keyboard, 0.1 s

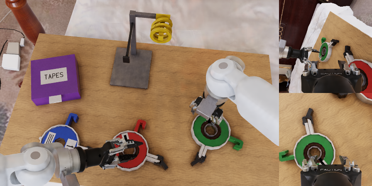R 222 921 350, 0 100 0, -80 1 60, 67. L -8 829 215, 85 45 26, -32 85 -41, 59. Camera 1072, 0 90 44, 100 0 0

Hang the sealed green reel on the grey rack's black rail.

L> a6 r3 i1 l1
